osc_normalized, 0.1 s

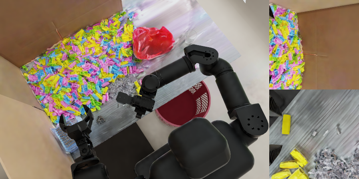R 325 22 46, 3 2 -100, 63 -77 0, 54. L 471 297 252, 94 -14 -30, -14 -99 2, 94. Camera 147 167 1326, 22 -14 -97, -54 -84 -1

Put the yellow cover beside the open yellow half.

[-0.005, 0.012, -0.011, -0.001, 0.007, -0.009, -0.16, 0.000, 0.000, 0.000, 0.000, 0.000, 0.000, -1.00]
